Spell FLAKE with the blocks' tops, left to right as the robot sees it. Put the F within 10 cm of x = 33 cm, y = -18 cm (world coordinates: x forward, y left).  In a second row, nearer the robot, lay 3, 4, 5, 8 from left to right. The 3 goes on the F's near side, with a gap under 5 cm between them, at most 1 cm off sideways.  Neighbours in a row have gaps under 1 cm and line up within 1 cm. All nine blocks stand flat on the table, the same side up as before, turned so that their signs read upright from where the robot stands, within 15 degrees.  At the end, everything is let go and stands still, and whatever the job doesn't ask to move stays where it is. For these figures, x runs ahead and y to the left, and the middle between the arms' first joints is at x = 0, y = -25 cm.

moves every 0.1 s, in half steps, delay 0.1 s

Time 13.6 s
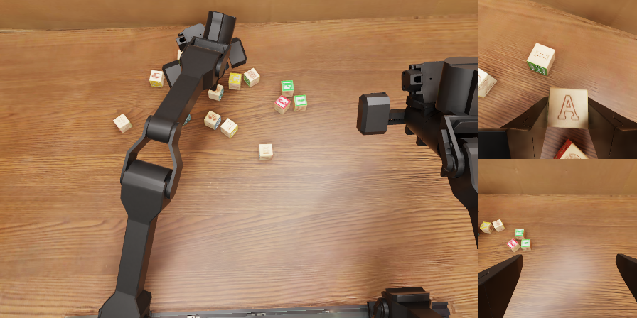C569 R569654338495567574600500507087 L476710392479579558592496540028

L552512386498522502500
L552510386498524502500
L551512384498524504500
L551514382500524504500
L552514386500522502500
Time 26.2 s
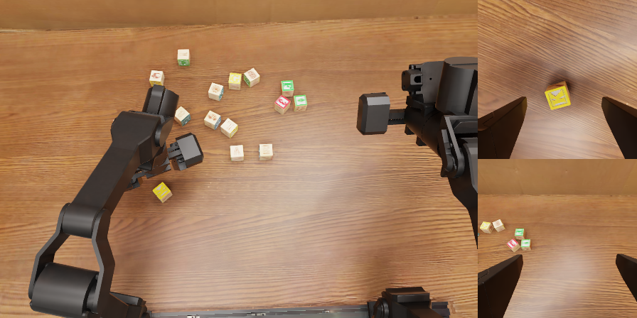C569 R569654338495567574600499507087 L456706317489599507588506547061

L501544474501458488496
L503522488499480494495
L501508494500492498500
L500500500500500500505
hold
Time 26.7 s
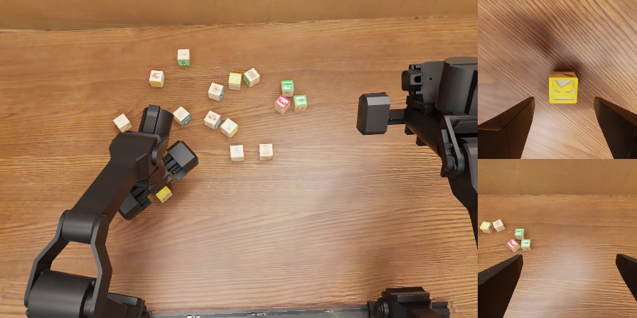C569 R569654338495567574600499507087 L457713313494600506573500568052

hold
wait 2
L500522502
L499542506
L496550504
L496542502
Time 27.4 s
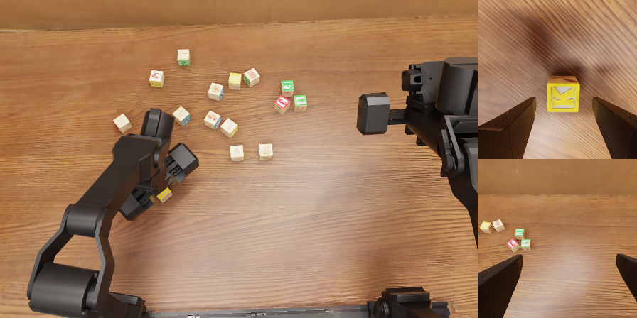C569 R569654338495567574600499507087 L456718313494600506573500568051

L498530500
L498518500
L500508500500500500495
L500504498500500500495
L500502498500502500490
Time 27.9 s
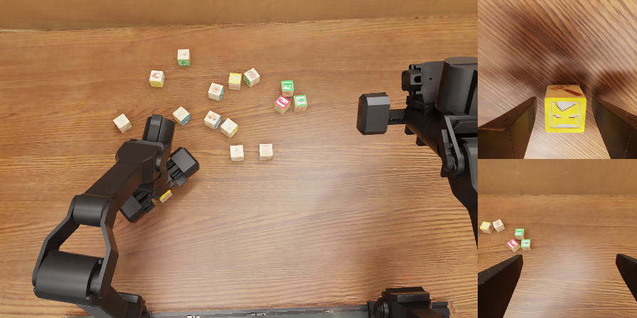C569 R569654338495567574600499507087 L456724314494600506573500568046

L500500498500500500490
L500500500500500500495
L500500500500500500490
L500500500500500500490
L500500498500500500490
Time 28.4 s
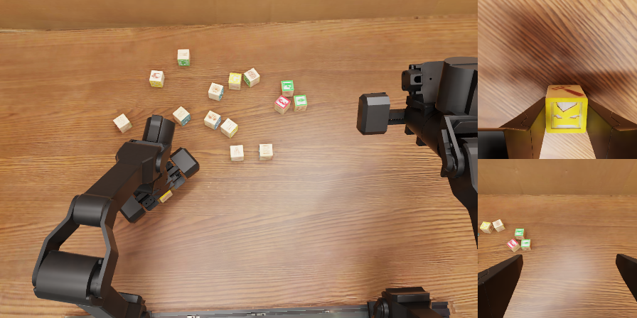C569 R569654338495567574600499507087 L456724314494600506574500568028

L500500500500500500490
L500500500500500500495
L500500500500500500490
L500500500500500500495
L500500502500500500495
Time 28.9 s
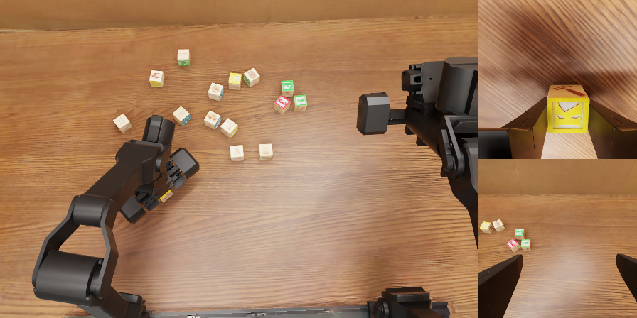C569 R569654338495567574600499507087 L456724313494600506574500568027

L500482500500500500495
L500464500500500500505
L500442500
L500430496
L515442508500520500500
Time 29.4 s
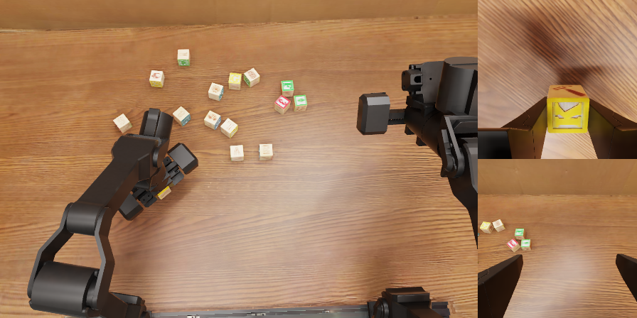C569 R569654338495567574600499507087 L456716314494600506574500568027

L532462515498540500500
L559482528498574500500
L577496538496596500500
L587504543498610500500
L587506543498610500500
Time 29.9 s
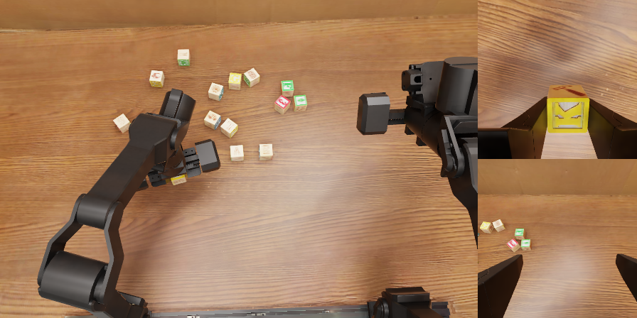C569 R569654338495567574600499507087 L466709319497600506596501529027

L589506542500610502500
L587508545502612502500
L587508543502612500500
L587508543502612500500
L587508543504608500500
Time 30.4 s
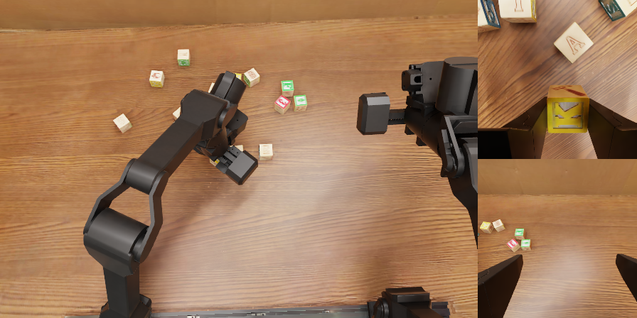C569 R569654338495567574600499507087 L488711330504600504578500437027

L585512541504606500500
L566510533504584498500
L547506523504560498500
L522502514502528500500
L507500505500510500500
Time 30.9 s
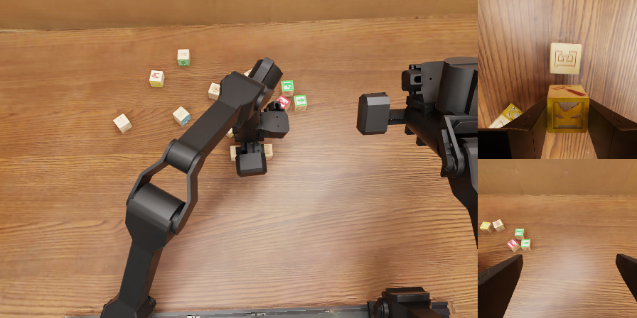C569 R569654338495567574600499507087 L506714338509600501509500400027

hold
hold
hold
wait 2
L502520500
L504540500
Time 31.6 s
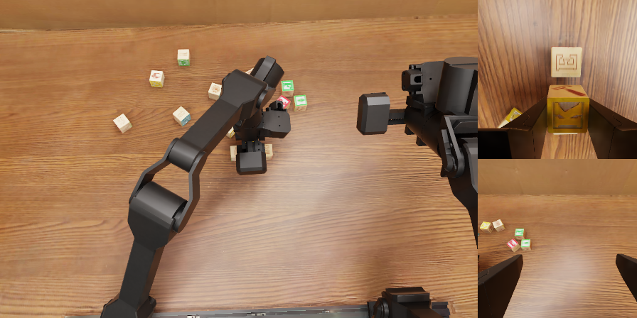C569 R569654338495567574600499507087 L507714339509600500505500400027

L502550498
L502542498
L500528498
L500516498
L500506500500502502514
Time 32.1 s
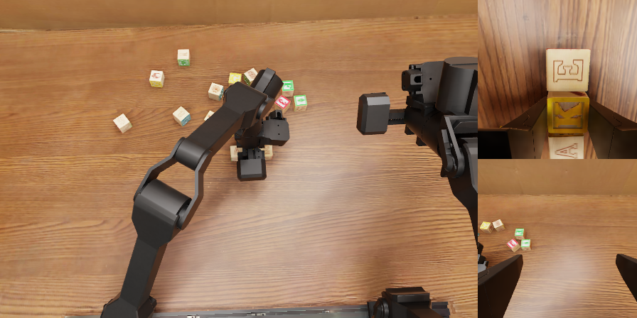C569 R569654338495567574600499507087 L507723339509600500505500400027

L498504498500500502514
L498500500500500500509
hold
hold
hold
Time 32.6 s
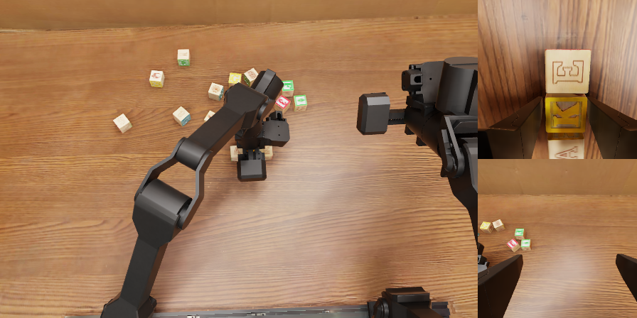C569 R569654338495567574600499507087 L507724339508600500505500400039

hold
L498486500
L500472498
L502450500
L500438502
L510450517506484495500
L518468534511468489500
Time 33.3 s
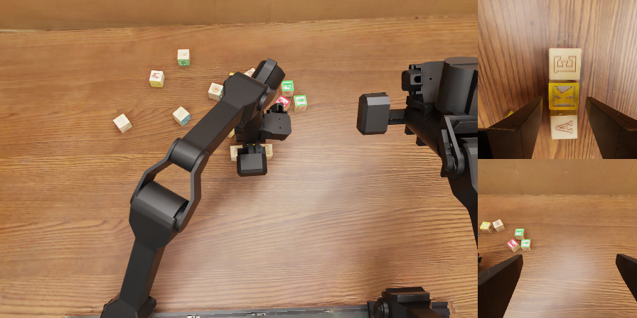C569 R569654338495567574600499507087 L507714339509600501506500400039

L535486564517442476500
L546494585523426467500
L551500595522420459500
L551504593519422456500
L538504572512440460500
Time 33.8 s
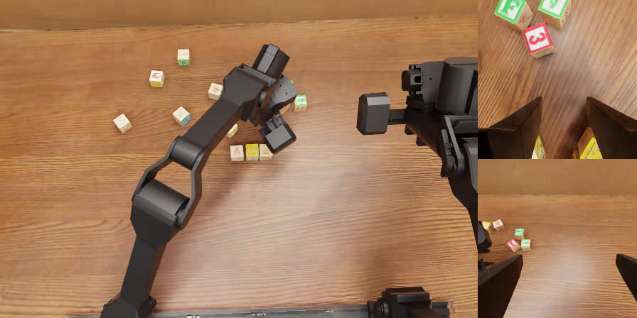C569 R569654338495567574600499507087 L517712357525593527559508419039

L528504553509456469500
L515500527504480483500
L505500508502494496500
hold
hold
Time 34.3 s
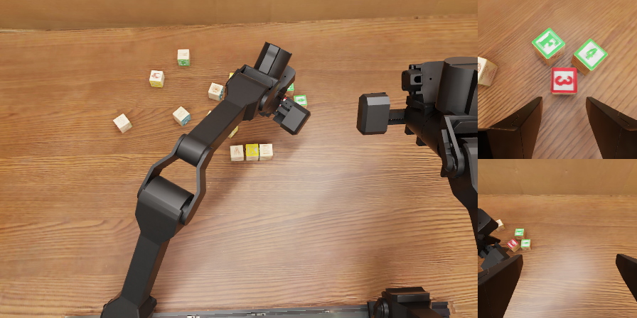C569 R569654338495567574600499507087 L522713366531587539578500438039

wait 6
L507522511500500500508
L516542520500500500508
L517550522
L516544518
L510528515
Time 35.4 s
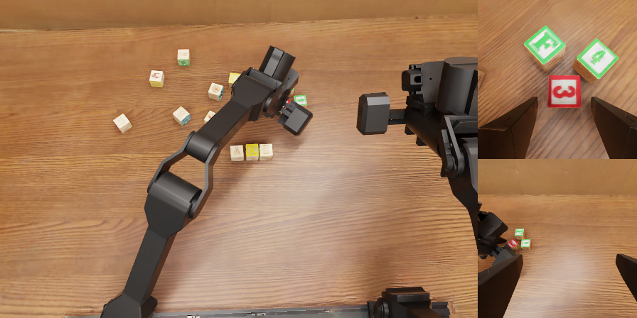C569 R569654338495567574600499507087 L524720369531587539578500437048

L505518509
L500508504500500498495
L502504500500500500495
L498504500500500500490
L500500500500500500490
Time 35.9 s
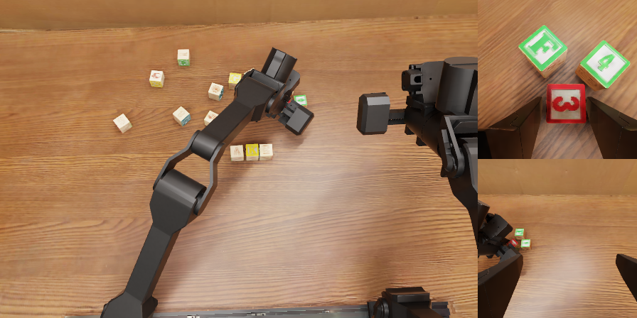C569 R569654338495567574600499507087 L526724371531587539578500437039

L500502498500500500490
L498502500500500500490
L498502500500500500495
L502502498500500500490
L500502500498500500495
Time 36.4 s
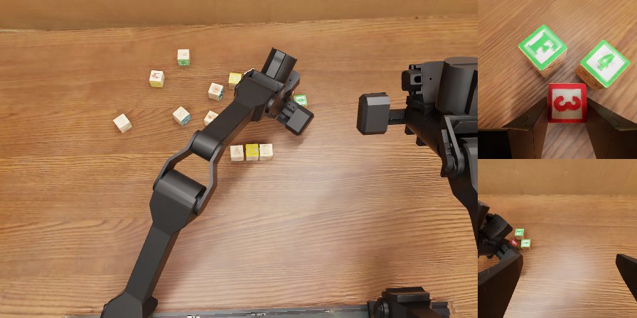C569 R569654338495567574600499507087 L526724371531587539578500437027

L500500500500500500495
L500482500500500500495
L498464500500500500505
L500442498
L500426500
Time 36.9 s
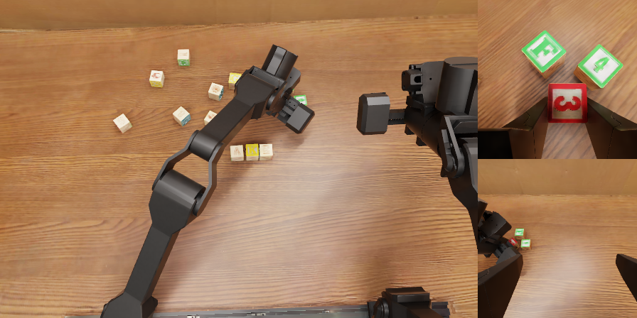C569 R569654338495567574600499507087 L526720371531587539578500437027

L487442487490482497500
L479460474481466496500
L458488450467436496500
L445502438462418498500
L440508428462404500500
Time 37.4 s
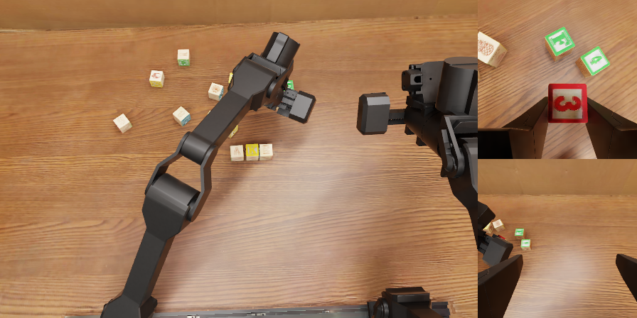C569 R569654338495567574600499507087 L520709364521592533593492465027

L435508427466402504500
L435510425473400507500
L437508426479400510500
L435512427488400515500
L435512425492402519500
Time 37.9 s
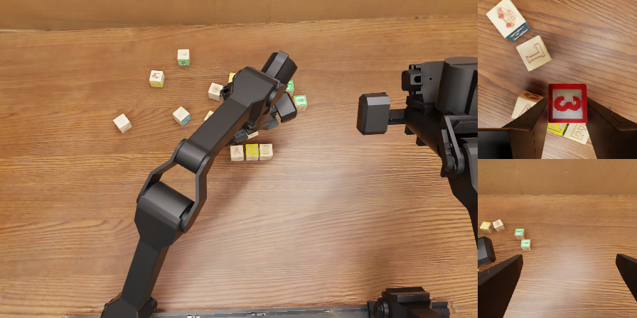C569 R569654338495567574600499507087 L504711346491598516587500550027

L435512427498404522500
L435510427505406526500
L436510429511410529500
L440510428517414530500
L452508445517436526500
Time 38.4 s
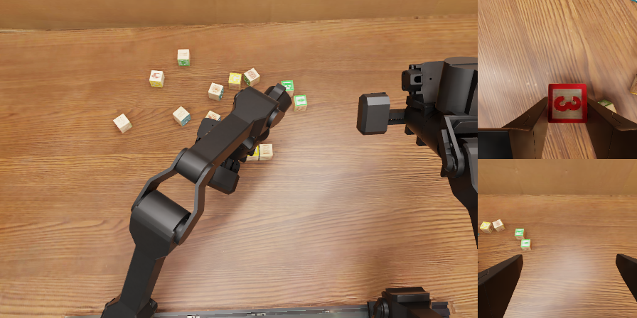C569 R569654338495567574600499507087 L489713329464593503529509595027

L463506460514456521500
L484502482507480509500
L495500492502494504500
L500500500
hold
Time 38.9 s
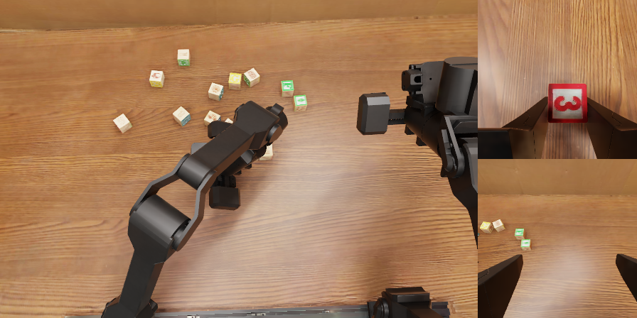C569 R569654338495567574600499507087 L482714321450586497495500600027

hold
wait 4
L500518502
L500538502
L502546500
L500542500
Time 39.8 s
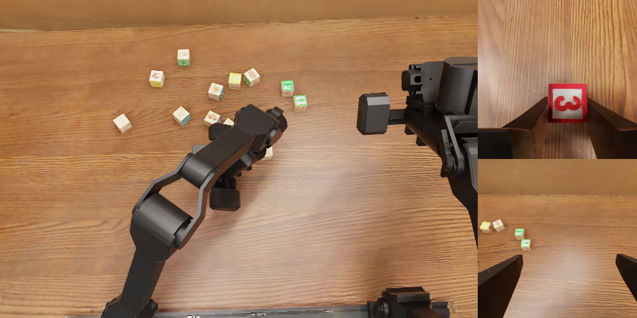C569 R569654338495567574600499507087 L482717321450586498495500600027

L498528500
L500518500
L500508498498498500514
L500504498498498500514
L500502498500500500510
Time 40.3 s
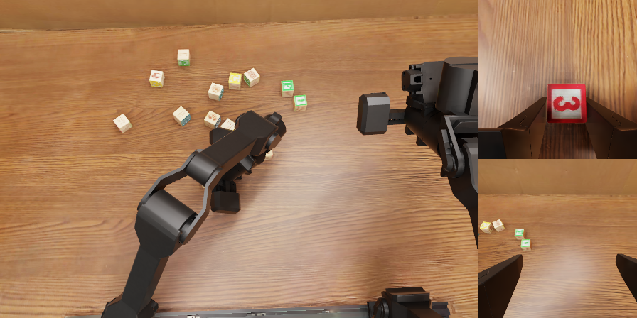C569 R569654338495567574600499507087 L482723321450586497495500600037

hold
hold
hold
hold
L500484500
L500470500
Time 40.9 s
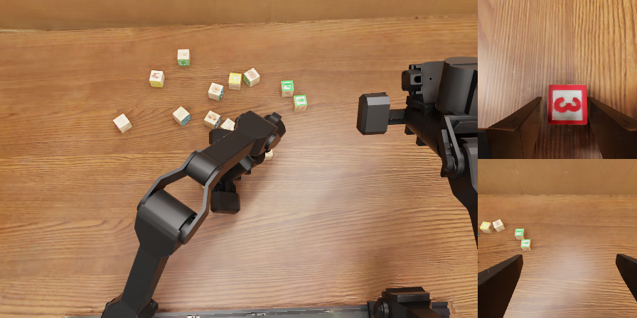C569 R569654338495567574600499507086 L482723321450586497495500600040

L500452500
L500442498
L479450514499492494512
L459468527499486490512
L425486551500474484500
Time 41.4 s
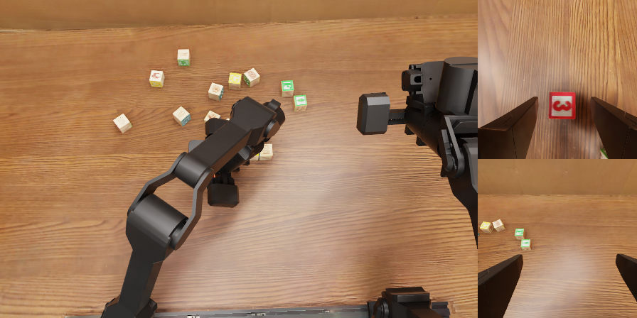C569 R569654338495567574600499507086 L479712323452588495491500600050

L405498565502468480500
L392502574505462475500
L390506575507462475500
L392504574511464475500
L390504575511464477500
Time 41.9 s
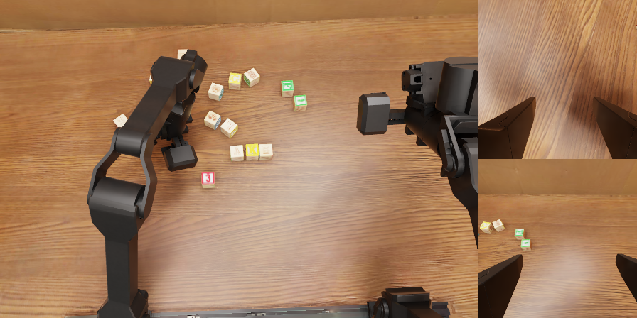C569 R569654338495567574600499507086 L455712339472595487462502592052

L392504574514466478500
L394504574516468480500
L418504557512476485500
L440502541511482489500
L472502519506492495500
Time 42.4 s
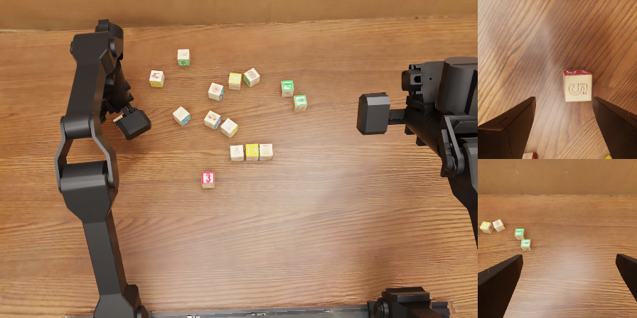C569 R569654338495567574600499507086 L431713356492599493439501579052

L491502507
hold
hold
hold
hold
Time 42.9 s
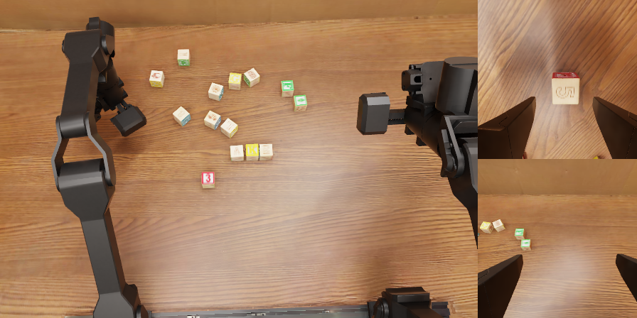C569 R569654338495567574600499507086 L429714357493600494437500578052

L498522500
L496544502
L496550500
L496544498
L498526498
L500518500
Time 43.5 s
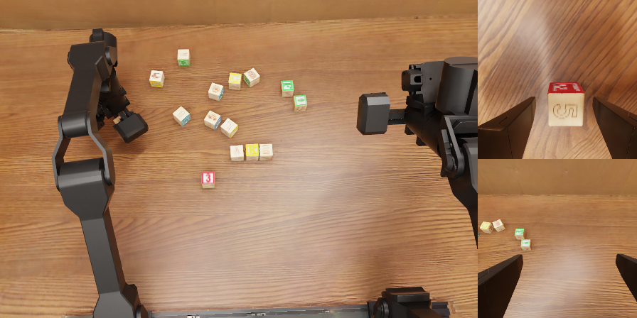C569 R569654338495567574600499507086 L428723357493600494437500578052

L500508502500500500495
L498502500500500500495
L498500500500500500490
L500500500500500500490
L500498502500500500490
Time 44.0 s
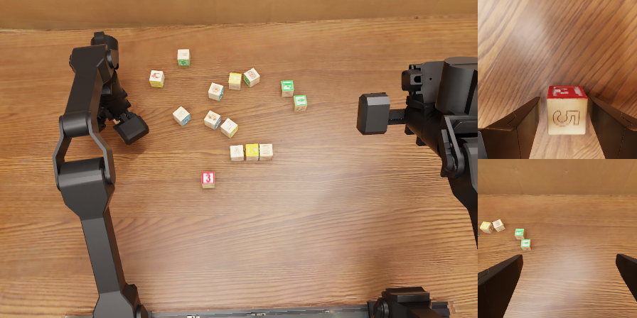C569 R569654338495567574600499507086 L428724357493600494437501578037

L500498502500500500490
L500502498500500500490
L500500500500500500490
L500500500500500500495
L500500500500500500495
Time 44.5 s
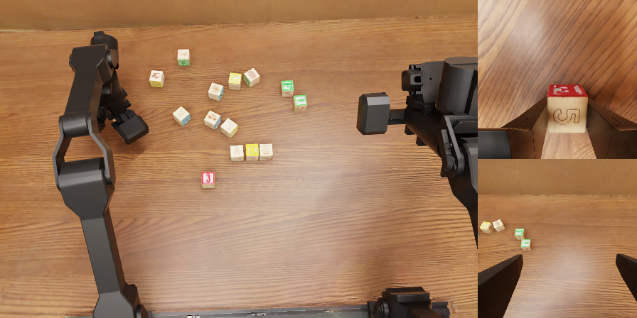C569 R569654338495567574600499507086 L428724357493600494437500578027

L500482500500500500495
L500466498500500500505
L500442500
L500428500
L523440489502506500500
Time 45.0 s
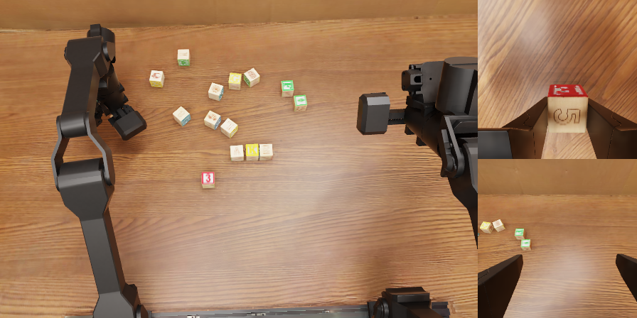C569 R569654338495567574600499507086 L428717357493600494437500578027

L544460477502510502500
L582488463502520502500
L607500450500526500500
L620508442500530500500
L622506442500530500500
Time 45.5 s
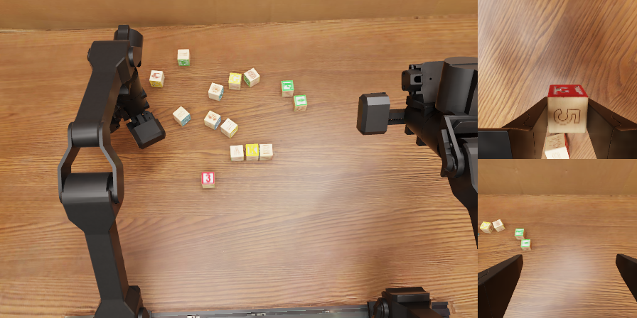C569 R569654338495567574600499507086 L445710349492600496450500586027

L624506440500532498500
L624508442500532498500
L624510440500530500500
L624510440500530500500
L620510440498530500500
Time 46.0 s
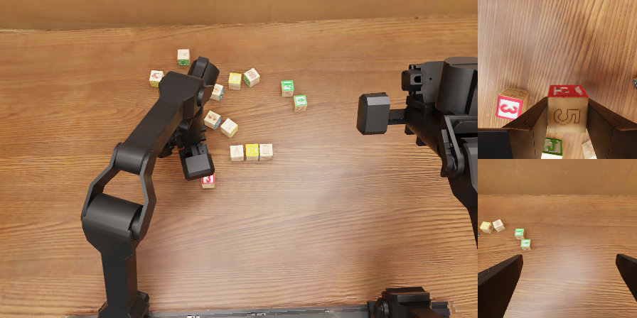C569 R569654338495567574600499507086 L476712333491600498475500597027

L618510441500530500500
L594508455500522500500
L569506466500516500500
L530502485500508500500
L510502497
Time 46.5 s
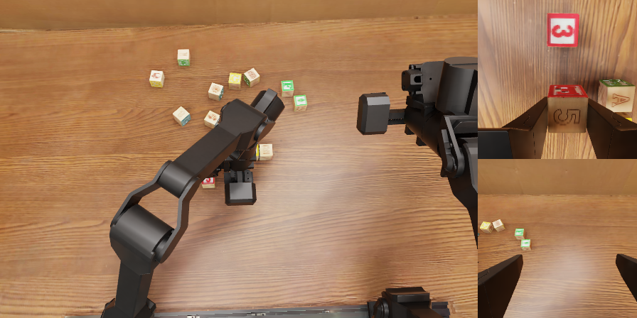C569 R569654338495567574600499507086 L499714322491600499495500600027

hold
hold
hold
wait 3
L500518500
L502538500
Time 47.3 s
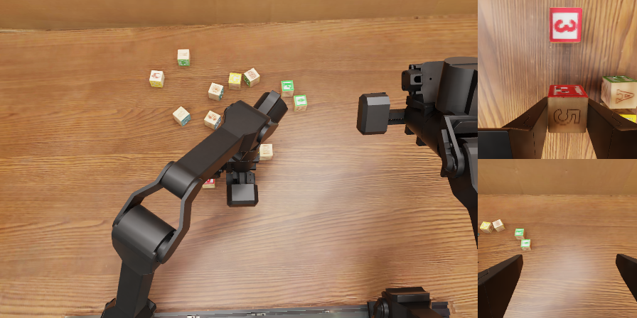C569 R569654338495567574600499507086 L499715322491600499495500600027

L500546500
L500542498
L500528498
L500516500
L502506502502500498514
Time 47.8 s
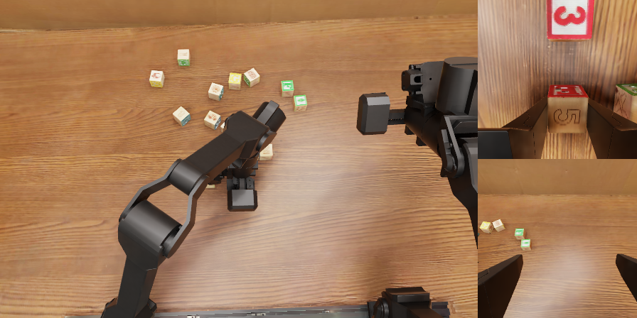C569 R569654338495567574600499507086 L499723322491600499495500600027

L500502500500500500514
L500500498500500500509
hold
hold
hold
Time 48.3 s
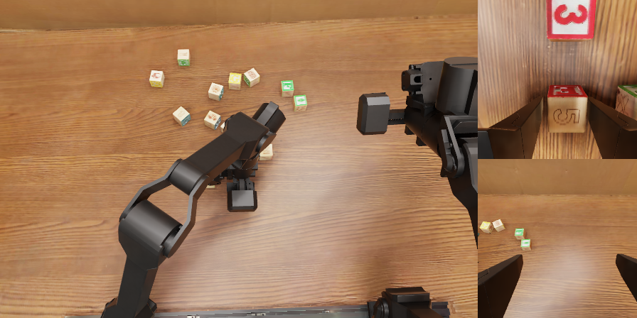C569 R569654338495567574600499507086 L499724322491600499495500600039

hold
L500484500
L498468500
L500452500
L500444498
L496452519500514500513
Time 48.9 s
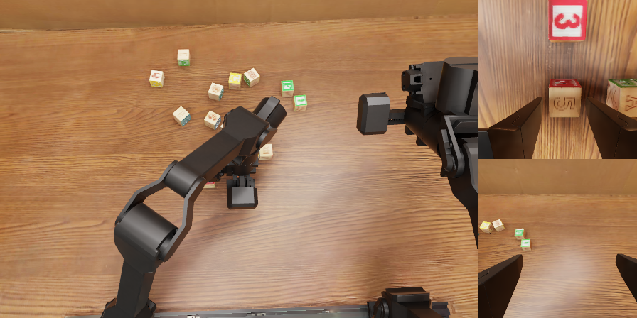C569 R569654338495567574600499507086 L499717322491600500495500600039

L492468541500528500513
L484486576502548500500
L483498599502562500500
L480506611502570502500
L482508609502570504500
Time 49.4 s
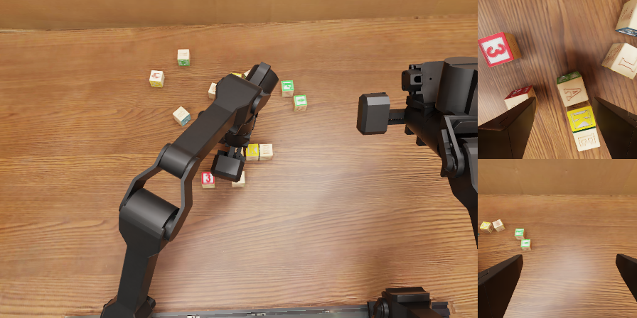C569 R569654338495567574600499507086 L497712338493600503530500595051

L485506584502556504500
L489504562502540504500
L495504531500520502500
L497500510500506500500
hold
